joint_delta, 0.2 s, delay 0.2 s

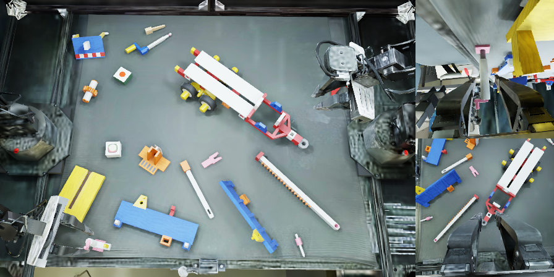R joints -1 -47 37 1 61 -1, -1 -221 270, 0 60 -80, 100 0 1, 19. L joints -82 -2 53 69 46 55, -268 281 67, -14 -69 -71, 98 -19 0, 30. Camera -362 5 993, 35 0 -93, 1 -100 0

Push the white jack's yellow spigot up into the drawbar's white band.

R500500500500500500501 L499501501508501492470
